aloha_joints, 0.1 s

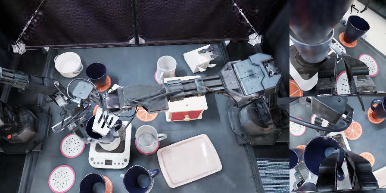R joints 7 27 -28 -14 67 34, -28 111 196, 17 42 -89, 92 -39 -1, 6. L joints 24 -3 62 -83 60 125, -77 183 94, -73 -50 -47, -66 70 28, 7. Camera -285 -27 839, 45 0 -89, -3 -100 -2
[0.424, -0.059, 1.085, -1.446, 1.050, 2.186, 0.11, 0.119, 0.471, -0.487, -0.248, 1.163, 0.591, 0.09]

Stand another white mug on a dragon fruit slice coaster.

[0.424, -0.060, 1.085, -1.446, 1.050, 2.184, 0.00, 0.123, 0.480, -0.591, -0.243, 1.240, 0.567, 0.00]
